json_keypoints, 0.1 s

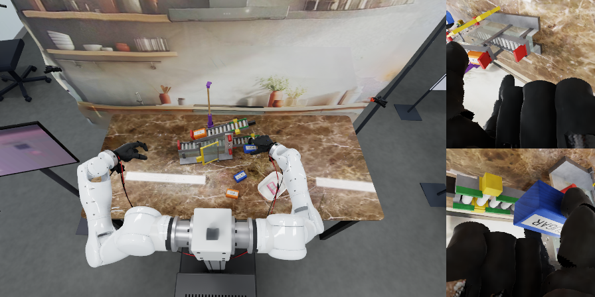R 539 -177 131, -8 74 -66, -98 -17 -7, 39, tips 1 -115 211, 10 -170 196, -24 -127 100, -12 -128 91, 9 -120 81. L 398 356 269, 2 -88 -47, 88 24 -41, 52, tips -39 111 206, -24 173 201, -28 125 101, -16 123 93, 2 118 87. Camera -164 -33 1264, 53 1 -85, 3 -100 0
{"right": {"points": [548.3, -266.2, 210.4, 567.8, -171.8, 133.1, 509.6, -181.9, 128.8], "thumb": [0.5, -115.2, 210.8], "index": [10.4, -170.5, 196.3], "middle": [-24.2, -126.9, 99.8], "ring": [-12.5, -128.5, 91.3], "little": [8.7, -120.0, 81.5]}, "left": {"points": [395.8, 462.0, 324.6, 429.7, 364.3, 253.9, 366.4, 347.4, 283.5], "thumb": [-38.5, 111.2, 206.1], "index": [-23.9, 173.0, 201.2], "middle": [-28.4, 125.4, 100.6], "ring": [-16.2, 122.6, 92.9], "little": [2.4, 117.6, 86.6]}}

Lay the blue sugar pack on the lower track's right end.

{"right": {"points": [574.2, -285.7, 224.2, 593.5, -197.3, 141.3, 543.3, -204.9, 137.2], "thumb": [0.0, -115.1, 211.0], "index": [10.2, -170.8, 196.4]}, "left": {"points": [395.9, 462.1, 324.5, 429.2, 364.1, 254.2, 367.0, 347.5, 283.4], "thumb": [-38.8, 110.8, 206.1], "index": [-23.6, 172.5, 201.1], "ring": [-16.3, 122.6, 92.8], "little": [2.3, 117.7, 86.5]}}
